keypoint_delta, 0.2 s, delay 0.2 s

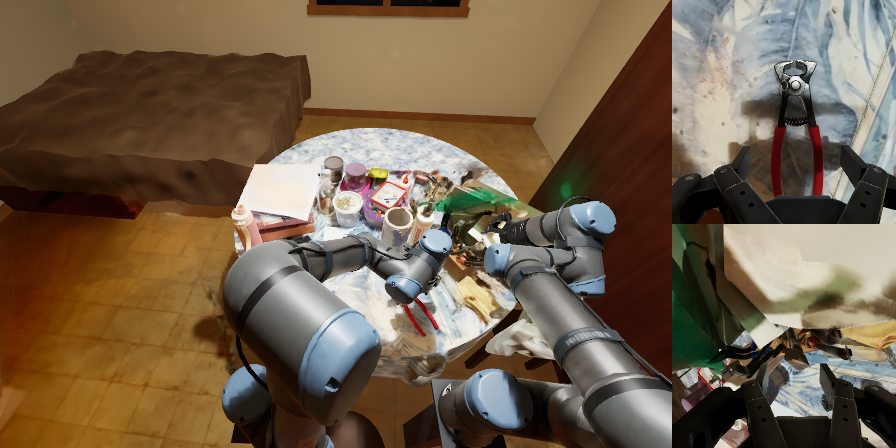R 445 726 525, -25 86 44, 5 46 -89, 55. L 232 882 420, 0 100 1, 91 0 42, 88. Camera 937, -1 77 64, 100 2 0

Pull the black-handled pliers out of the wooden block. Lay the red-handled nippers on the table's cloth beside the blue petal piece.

R500500500500498504500503496 L505503500499499500500499498
